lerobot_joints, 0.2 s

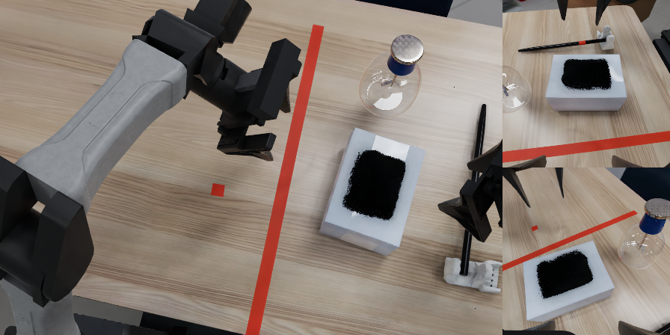R joints -19 96 77 -64 -52 -77, 333 -252 140, 33 72 -61, 89 -46 -6, 74. L joints -19 114 99 -60 50 72, 365 14 136, -10 -78 -62, -99 14 -1, 74. Camera 73 -13 910, 29 6 -96, 20 -98 0
{"right_j1.pos": -19.4, "right_j2.pos": 96.1, "right_j3.pos": 77.4, "right_j4.pos": -64.3, "right_j5.pos": -51.8, "right_j6.pos": -76.8, "right_grip.pos": 99, "left_j1.pos": -18.9, "left_j2.pos": 114.2, "left_j3.pos": 99.2, "left_j4.pos": -60.4, "left_j5.pos": 50.3, "left_j6.pos": 72.4, "left_grip.pos": 100}

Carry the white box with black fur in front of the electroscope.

{"right_j1.pos": -21.7, "right_j2.pos": 96.6, "right_j3.pos": 79.6, "right_j4.pos": -70.8, "right_j5.pos": -46.0, "right_j6.pos": -79.4, "right_grip.pos": 100, "left_j1.pos": -17.9, "left_j2.pos": 114.5, "left_j3.pos": 101.0, "left_j4.pos": -64.1, "left_j5.pos": 42.8, "left_j6.pos": 73.0, "left_grip.pos": 100}
